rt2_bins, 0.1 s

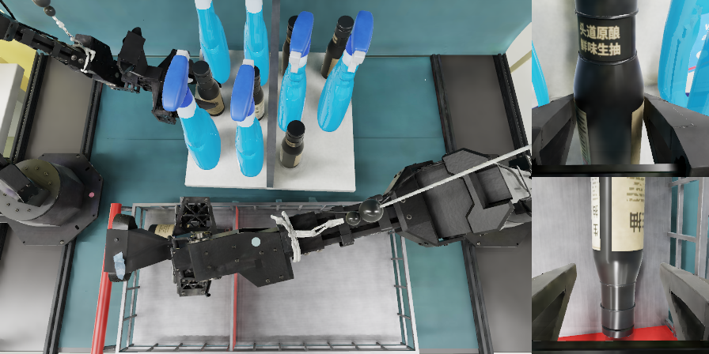R -94 148 117, 17 34 -93, 98 -1 18, 57. L 206 125 120, -20 -98 -1, -98 20 -3, 41. Camera -140 5 688, 28 1 -96, 0 -100 0

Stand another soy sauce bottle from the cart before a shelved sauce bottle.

0 129 131 121 128 128 128 26 128 128 129 128 128 128 24
